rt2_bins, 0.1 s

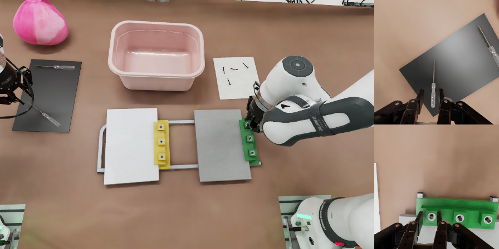R 336 -330 55, 0 0 -100, -100 -7 0, 25. L 399 419 118, 0 0 -100, 80 -60 1, 27. Camera 10 -9 859, 37 -11 -92, -4 -99 10

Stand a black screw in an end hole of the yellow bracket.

0 128 128 130 128 128 128 180 128 128 128 128 128 128 172
